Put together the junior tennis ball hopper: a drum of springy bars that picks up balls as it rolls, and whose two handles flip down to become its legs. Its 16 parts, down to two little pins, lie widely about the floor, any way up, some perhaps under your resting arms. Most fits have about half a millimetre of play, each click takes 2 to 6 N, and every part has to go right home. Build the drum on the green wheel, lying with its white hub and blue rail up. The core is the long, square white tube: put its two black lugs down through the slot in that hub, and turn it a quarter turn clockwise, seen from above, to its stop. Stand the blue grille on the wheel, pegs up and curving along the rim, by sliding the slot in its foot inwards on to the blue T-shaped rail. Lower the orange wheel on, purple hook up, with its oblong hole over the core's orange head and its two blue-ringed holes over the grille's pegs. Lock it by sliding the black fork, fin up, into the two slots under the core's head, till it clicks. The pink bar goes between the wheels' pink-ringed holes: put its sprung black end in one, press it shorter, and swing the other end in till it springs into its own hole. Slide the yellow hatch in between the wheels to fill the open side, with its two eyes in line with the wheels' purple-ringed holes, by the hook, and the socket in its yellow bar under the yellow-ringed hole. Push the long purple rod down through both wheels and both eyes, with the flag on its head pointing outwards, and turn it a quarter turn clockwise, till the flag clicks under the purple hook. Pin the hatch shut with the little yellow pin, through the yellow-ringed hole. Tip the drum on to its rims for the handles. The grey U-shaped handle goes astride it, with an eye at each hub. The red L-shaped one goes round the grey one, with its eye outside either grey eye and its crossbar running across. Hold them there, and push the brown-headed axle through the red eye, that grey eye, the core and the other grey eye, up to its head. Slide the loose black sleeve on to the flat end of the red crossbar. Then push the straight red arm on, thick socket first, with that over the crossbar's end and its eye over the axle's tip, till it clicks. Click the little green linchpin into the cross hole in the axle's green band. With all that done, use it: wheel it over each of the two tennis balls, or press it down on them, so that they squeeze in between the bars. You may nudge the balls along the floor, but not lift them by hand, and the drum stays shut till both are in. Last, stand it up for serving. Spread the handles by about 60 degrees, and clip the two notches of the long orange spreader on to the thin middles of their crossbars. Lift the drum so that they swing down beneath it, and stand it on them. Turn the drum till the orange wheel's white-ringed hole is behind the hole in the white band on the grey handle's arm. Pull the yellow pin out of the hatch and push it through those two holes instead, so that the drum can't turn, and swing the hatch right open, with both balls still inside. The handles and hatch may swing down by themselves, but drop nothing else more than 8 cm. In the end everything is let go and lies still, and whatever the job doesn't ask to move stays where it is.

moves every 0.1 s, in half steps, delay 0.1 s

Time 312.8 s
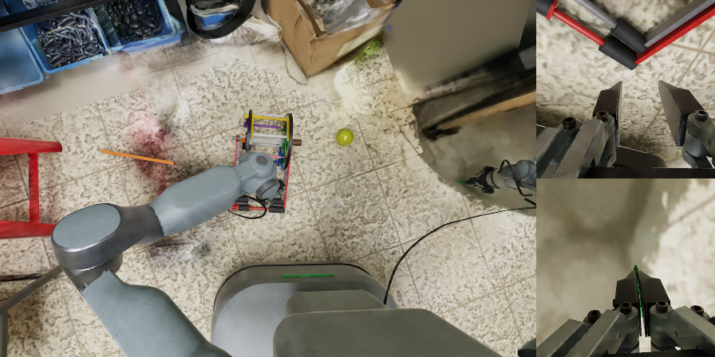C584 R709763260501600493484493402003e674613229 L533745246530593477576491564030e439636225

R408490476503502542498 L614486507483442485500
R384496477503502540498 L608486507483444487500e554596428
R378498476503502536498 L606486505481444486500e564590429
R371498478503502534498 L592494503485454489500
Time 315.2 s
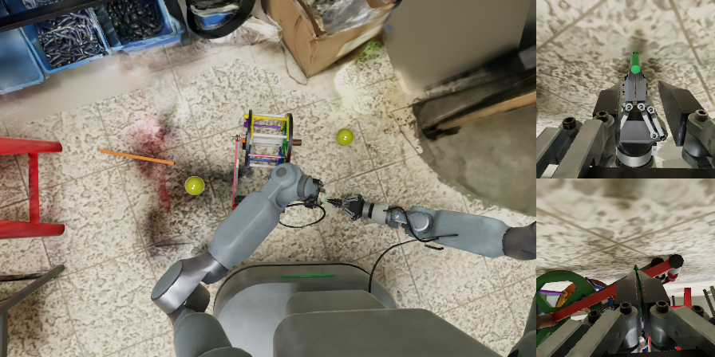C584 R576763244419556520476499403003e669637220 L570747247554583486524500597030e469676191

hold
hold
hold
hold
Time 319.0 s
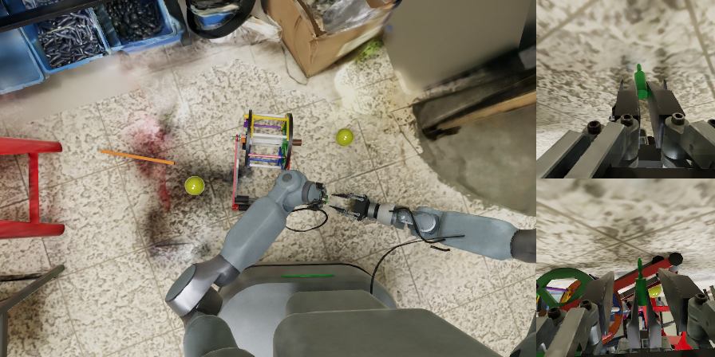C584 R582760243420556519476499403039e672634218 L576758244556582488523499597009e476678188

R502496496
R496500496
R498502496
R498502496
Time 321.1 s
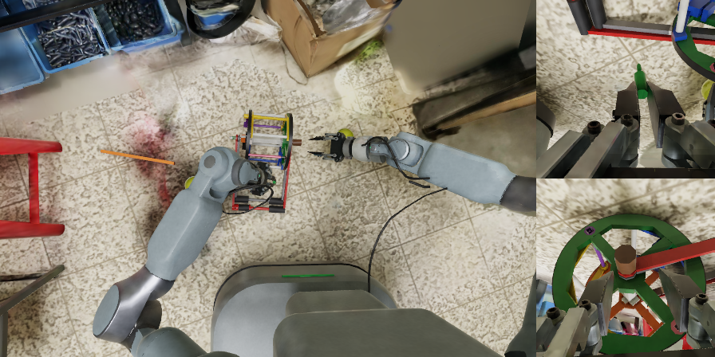C584 R556745291431571513495514401039e657627241 L524726260548588495516497599009e444662186

R492514505 L399480556505492510492
R492514503 L395490560505490512492
R496506504 L397500562505490510492
L398506566505488510492
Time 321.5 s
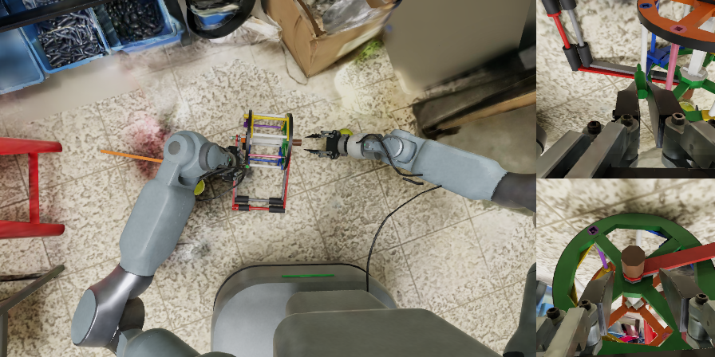C584 R554747293431571513495514401039e654628242 L501722273540591502510493599009e438656189

L412520569507486513492
L424532572507486515492
L471546562505488512492
L514554555505490510492
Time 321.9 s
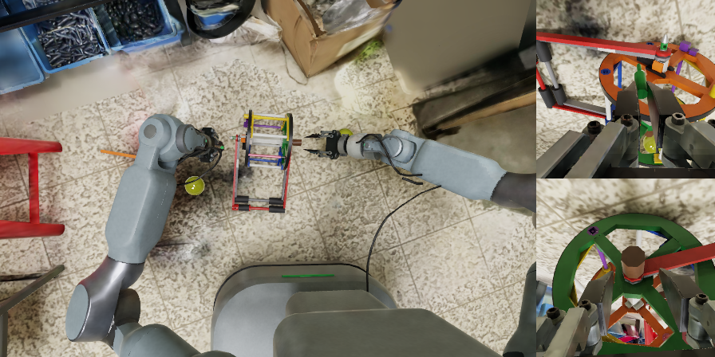C584 R554747293431571513495514401039e654628242 L486726287532594510502489599009e438655193

L547560542505492506492
L553560538505492506492
L535546519
L514530505
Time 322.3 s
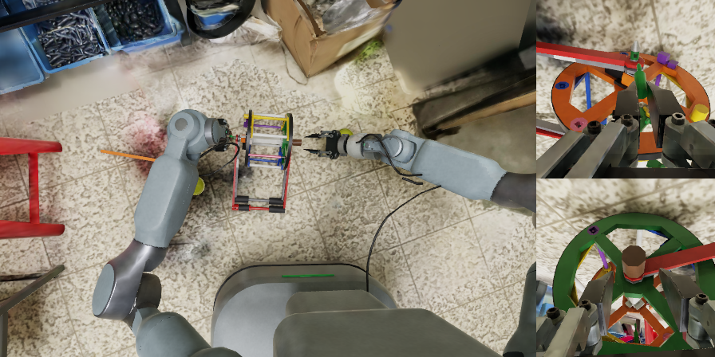C584 R554747293431571514495514401039e654628242 L494737296526595516496485599009e446661199

L496520502
L502518500e498496506
L502512498e496496506
L496506498
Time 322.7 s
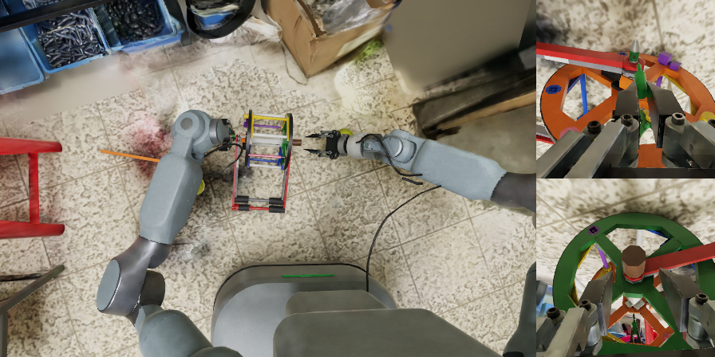C584 R554747293431571514495514401039e654628243 L495741297526595516496485599009e447661200

hold
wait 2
R488512503492500501494 L500504498496500500492
R479520506484498501494 L500504500494500500492
R477520508486498501500 L504502500494500500492
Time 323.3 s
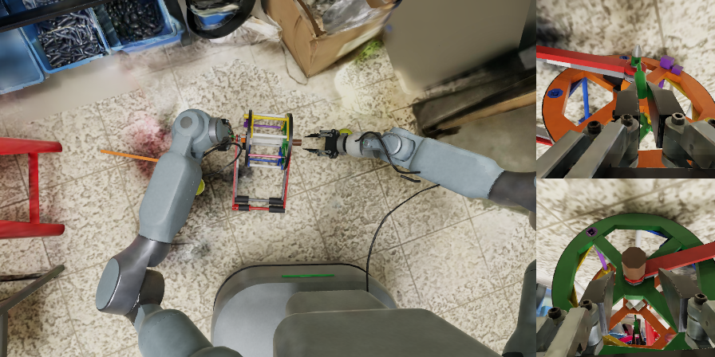C584 R551749293430571508496507400035e652630244 L494742297526596514496487599009e447661201

R489514511490500499500 L504502498
R494516504 L502504500494500500492
R490514503 L502506500492500497492
R488512499 L504504502494500498492
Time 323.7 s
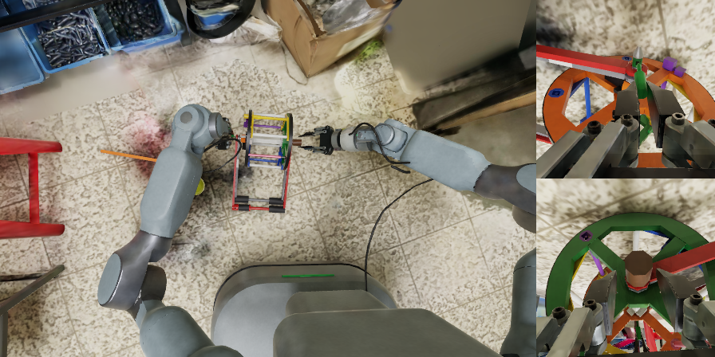C584 R550751294431572506495503400034e647632246 L494742297526596511496490599009e448661203

R490510499 L502504498492500499492
R490510499 L504504498492502499492
R488510499 L502504502494500500492
R490506499500500500466
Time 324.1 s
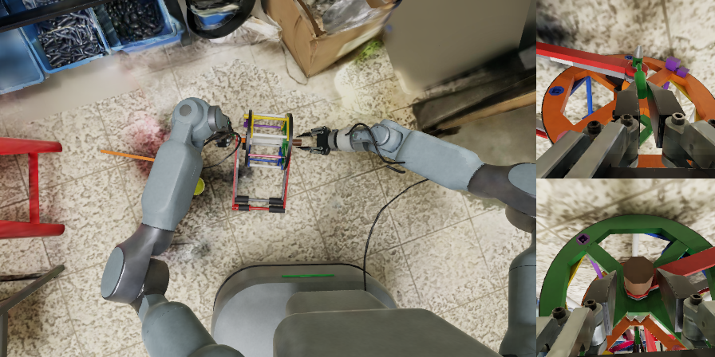C584 R548753294431572505496503400034e645634246 L494743297526596507496494600009e449661206

R494502500500500500466 L504502498e493492507
R498502500500500500479 L504500496e494492505
R498502500500500500479
R498502498500500500479
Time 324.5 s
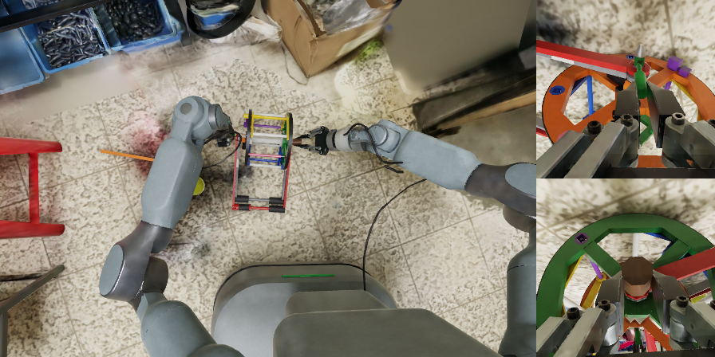C584 R547754295431572506495503400022e644634246 L494743297527596506496495600009e449660207

R498500498
hold
L502500500
L500500502
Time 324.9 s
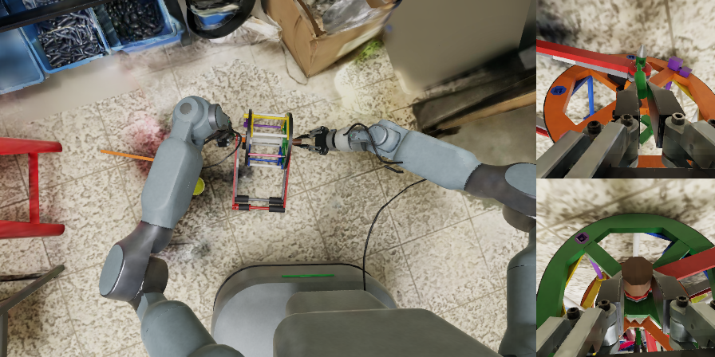C584 R547754295431572506495503400022e644634246 L494743297527596506496495600009e449660207

L500500504
L502500504
L502500502
hold
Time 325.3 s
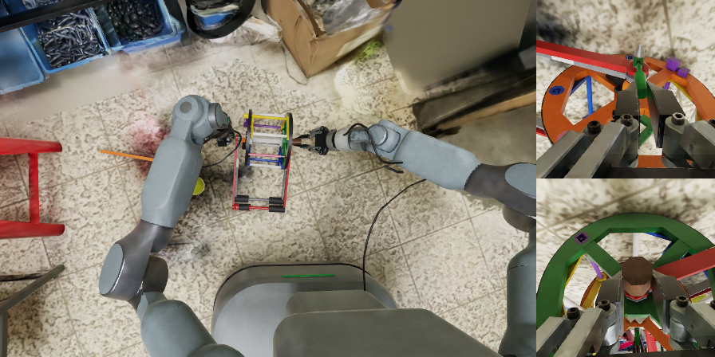C584 R547754295431572506495503400022e644634246 L494743297526596506496495600009e449660208

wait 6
L500502500
hold
L500504500
L500504500
L500504500
L500504500
L500504500
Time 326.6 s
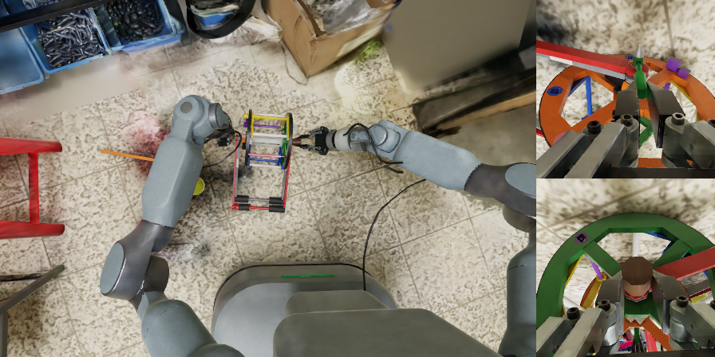C584 R547754295431572506495503400022e644634246 L495744297527596506496495600009e449660208

L500504500
L498504500
L500504500
L500504498
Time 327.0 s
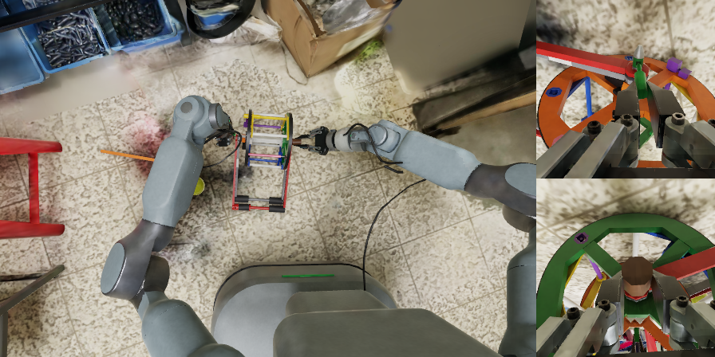C584 R547754295431572506495503400022e644634246 L495744298527596506496495600009e450660208

L500504498
L498506498
L498506498
L500506498
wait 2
